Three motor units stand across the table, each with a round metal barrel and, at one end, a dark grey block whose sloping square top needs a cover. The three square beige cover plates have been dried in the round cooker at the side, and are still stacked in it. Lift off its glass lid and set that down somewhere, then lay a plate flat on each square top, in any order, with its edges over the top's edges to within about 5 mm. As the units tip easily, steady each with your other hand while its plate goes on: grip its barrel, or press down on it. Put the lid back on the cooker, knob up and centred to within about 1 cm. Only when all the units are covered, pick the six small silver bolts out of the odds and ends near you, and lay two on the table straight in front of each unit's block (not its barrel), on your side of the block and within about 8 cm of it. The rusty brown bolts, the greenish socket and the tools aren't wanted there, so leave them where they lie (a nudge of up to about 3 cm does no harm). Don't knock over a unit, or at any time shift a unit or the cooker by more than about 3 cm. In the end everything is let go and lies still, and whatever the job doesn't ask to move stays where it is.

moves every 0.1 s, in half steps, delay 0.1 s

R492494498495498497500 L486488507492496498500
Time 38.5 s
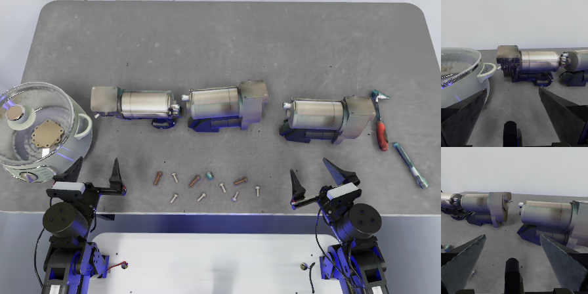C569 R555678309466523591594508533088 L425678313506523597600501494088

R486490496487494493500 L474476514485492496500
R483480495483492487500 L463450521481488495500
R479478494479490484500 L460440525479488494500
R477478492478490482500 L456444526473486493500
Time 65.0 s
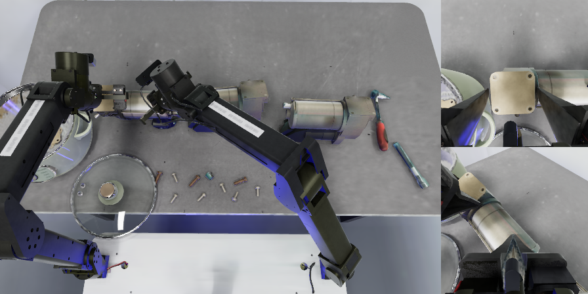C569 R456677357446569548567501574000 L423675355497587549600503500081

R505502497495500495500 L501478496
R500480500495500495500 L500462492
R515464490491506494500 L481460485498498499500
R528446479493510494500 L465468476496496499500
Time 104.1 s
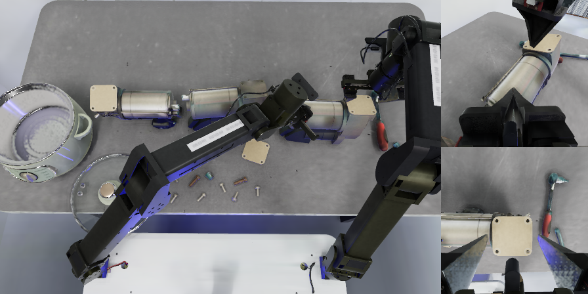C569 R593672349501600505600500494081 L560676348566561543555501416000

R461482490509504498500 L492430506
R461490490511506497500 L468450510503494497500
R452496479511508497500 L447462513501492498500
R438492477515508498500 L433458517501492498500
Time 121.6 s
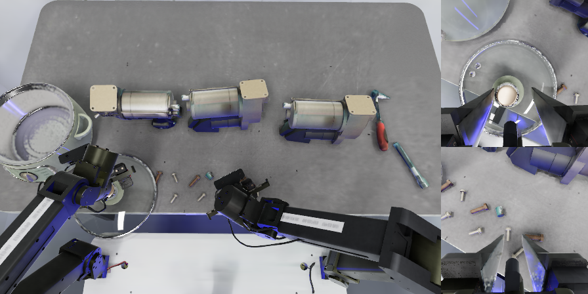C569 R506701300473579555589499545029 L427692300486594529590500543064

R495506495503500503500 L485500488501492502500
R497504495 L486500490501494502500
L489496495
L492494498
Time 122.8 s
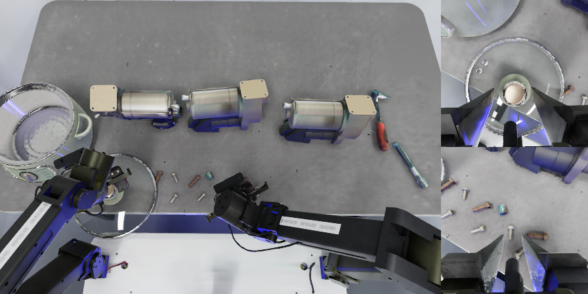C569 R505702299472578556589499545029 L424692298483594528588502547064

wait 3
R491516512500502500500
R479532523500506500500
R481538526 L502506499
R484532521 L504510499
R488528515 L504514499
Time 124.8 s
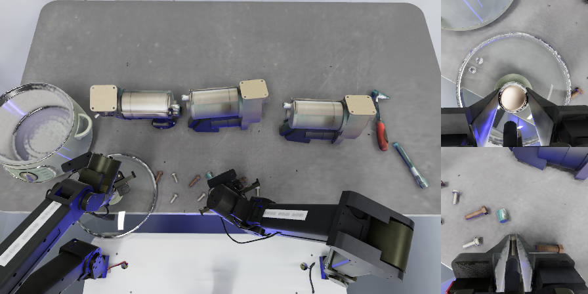C569 R501710304472577558591501542011 L425699298483594529588502547045

R505504497499500498491 L502504499501500498476
R504504499499500498491 L502504499501500498476
R504504499 L502504499
R504504499 L502504499
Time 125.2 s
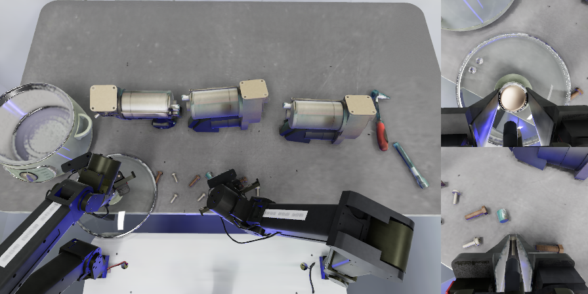C569 R501710304472577558591501542011 L425699298482594529588502547045

R504504499 L504504499
R504502499 L504502499
R504504499 L504502499
R504484499 L504502499
R504462499
R506446516504504501491
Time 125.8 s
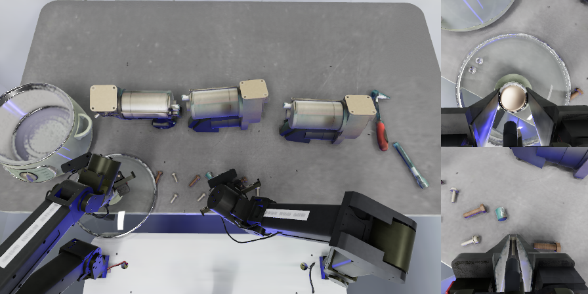C569 R503710303475579556591499542011 L425699298482594530588502547045

R502432540510508509491
R511450561512514509491
R516470571514516508491
R515480574516516508491
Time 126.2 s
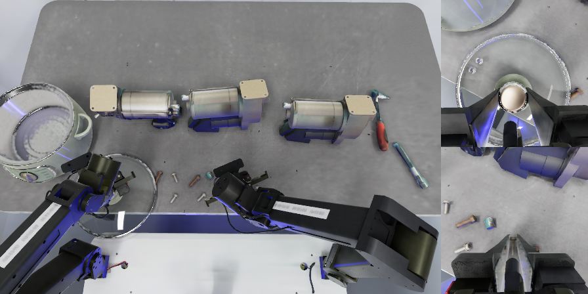C569 R508704309479579558593498537011 L425699298482594530588502547045

R512478578518516511491
R514478578520516511491
R516478581520516511491
R516476581520516511491 L502488499
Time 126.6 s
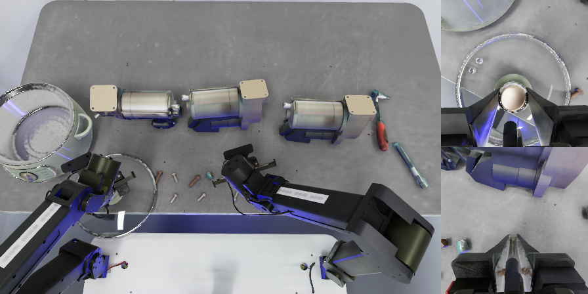C569 R514705321484575564596497527011 L425699298482594530588502547045

R516476581518516509491 L502476499
R513474582520516510491 L502452499
R516474581520516510491 L501430504
R512478571518514509491 L499414510505500503490
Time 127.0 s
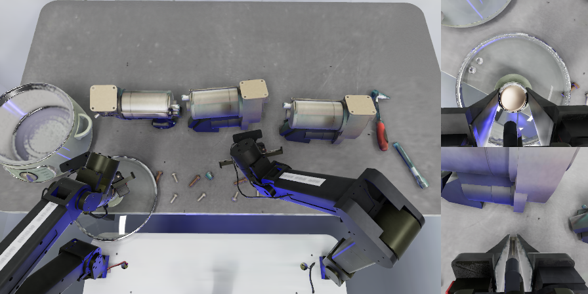C569 R520705333491572569599497516011 L426695296485595526588501547045

R506482564516510508491 L502412509505500505490
R495480542514506508491 L497442505503498505490
R489486534513502507491 L497442505502498507490
R484494535513502507491 L498428506502498507490
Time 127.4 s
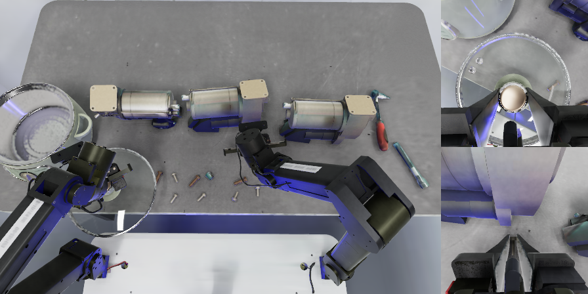C569 R523707341494570572599497511011 L428683297486595526589501546045

R486492529513502507491 L495440509507498506490
R484486523513500507491 L492440508507498506490
R486486523513500507491 L490426506504498507490
R487486519511500507491 L491440510507498506490
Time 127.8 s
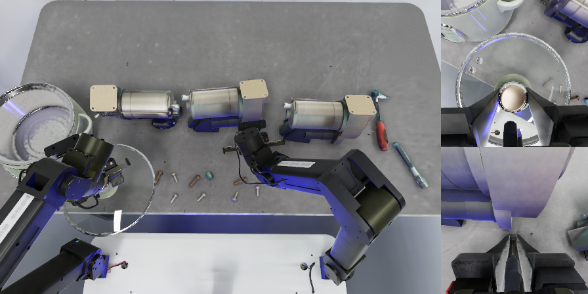C569 R523710343494569572599498510011 L429673297486596526589501546045

R487486517511500507491 L484442514507498506490
R488492515509500506491 L475432516502500507490
R488490515509500506491 L466428526507500506490
R488490513507500506491 L460444527505502505490
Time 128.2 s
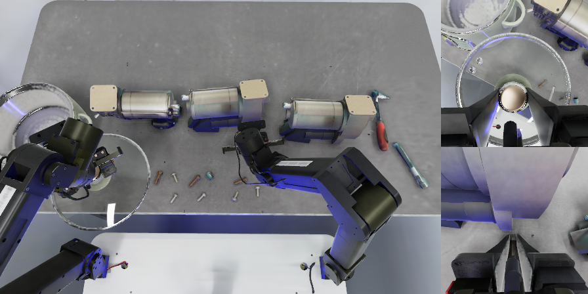C569 R522710344494568573599498510011 L428662300485595527588501548045

R491488512507500506514 L454462527503504505490
R491488512507500506512 L451470528503504505490
R489488510507500506508 L452476533505504505490
R487488509505500505500 L453478537507504504490
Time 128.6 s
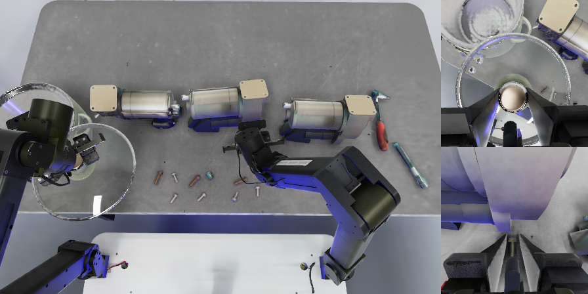C569 R523710344494567574600498510021 L420657305484596525587502549045

R490470499505500505500 L452480541507506504490
R492452490 L452480541507506504490
R478452475501496502507 L452480541507504504490
R462466463498494499507 L452480541507504504490
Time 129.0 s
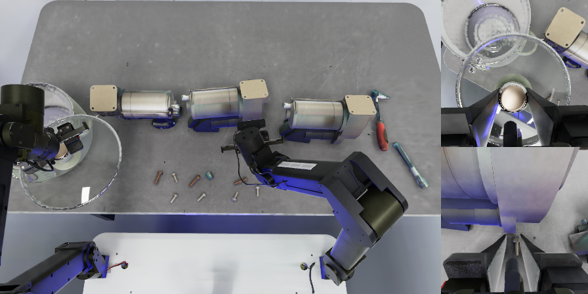C569 R520706342491566574599500512023 L411657310485596525587501549045

R451482458497492497500 L451482543507504504490
R446486461499492498500 L451482543507504504490
R446490463498490499500 L453484543507504504490
R445490465498490499500 L454484542507504504490
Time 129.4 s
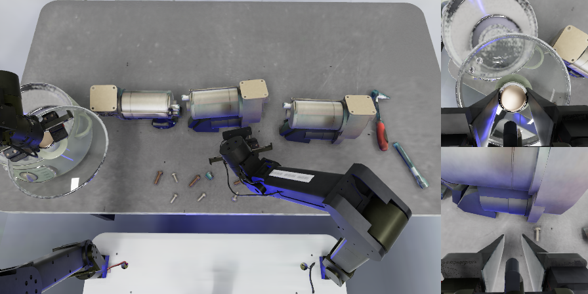C569 R510703334486569571598499521028 L403657317486596524587501549045

R443492464498492499500 L452484541507504504490
R444492462498492499500 L451484543507504506490
R444492462496492499500 L451484543507504506490
R445492465496490499500 L451484543507504504490
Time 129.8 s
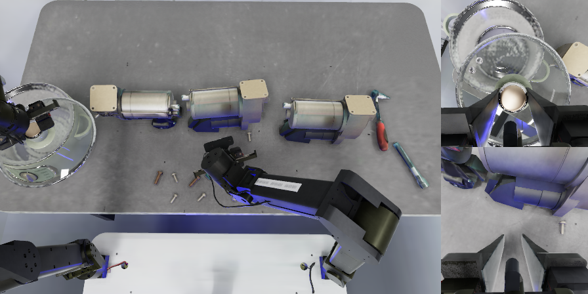C569 R499703325480572566595499530028 L394657323486596524588501548045

R444494462498490499500 L451484543509502505490
R442494462498490499500 L451484543509502505490
R442492462496490499500 L451484543507504504490
R445492465496492499500 L454484542507504506490
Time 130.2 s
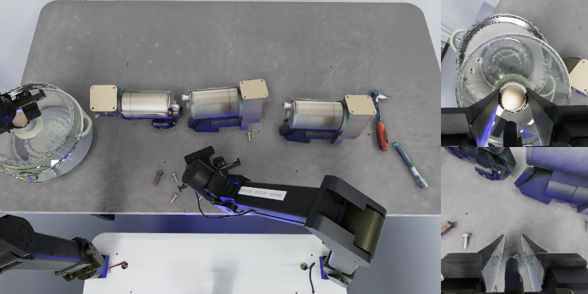C569 R487703317475575562592499539028 L386658330486596525587500549045

R466494479 L470484527507504506490
R472496482500496500500 L475484524505502503490
R469494484499496502500 L473484524505502503490
R466492481499496502500 L471486525507502504490
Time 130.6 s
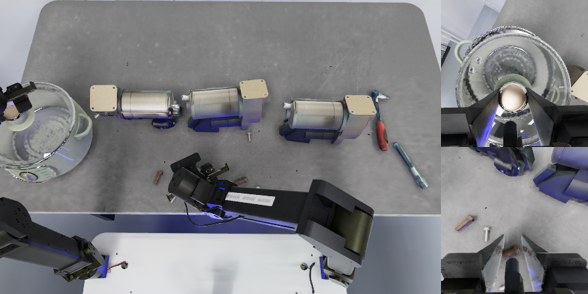C569 R480703311473577558590498544028 L380658334486596525588500548045

R473492486499496502500 L476486520505502503490
R478494490 L485488519507502504490
R482494491499498502500 L491492512505502503490
R484494492 L493494511505502503490
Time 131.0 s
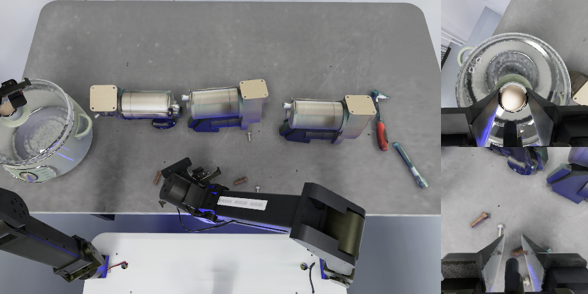C569 R475703308471578556588499547028 L377659337486596525588500548045

R485492494 L491494510505502503490
R485492496502500501500 L491496510505502503490
R485492496502498501500 L491496510505502503490
R488494499 L493494511507502504490
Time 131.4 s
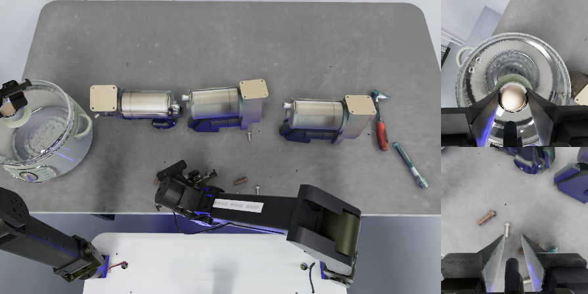C569 R473703306470578555587499548028 L376660337486596525588500548045

R492494500 L493490511507502506490
R495494503 L494486509507502506490
R497492503 L494482509507502506490
R497492503 L494482507505502503490
